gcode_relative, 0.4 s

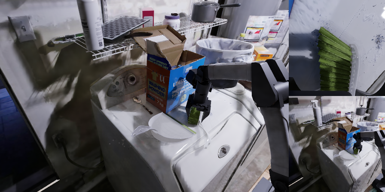R 394 -72 22, 4 -5 -100, -86 -51 -1, 55. Camera 86 482 564, 65 -51 -57, -61 -79 1

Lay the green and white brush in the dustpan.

G91 G1 X-7.7 Y5.8 Z55.9 A-4.5 B-3.6 C1.9 S15.3
